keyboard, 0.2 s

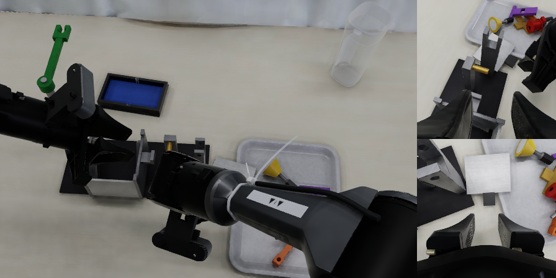R 3 673 269, 19 94 27, 91 -7 -41, 32. L -131 574 326, 76 65 10, 20 -8 -98, 34. Camera 743, 0 86 50, 100 0 0

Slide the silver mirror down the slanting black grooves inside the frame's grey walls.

R> f2 w2 q2 l1 x1 L> x1
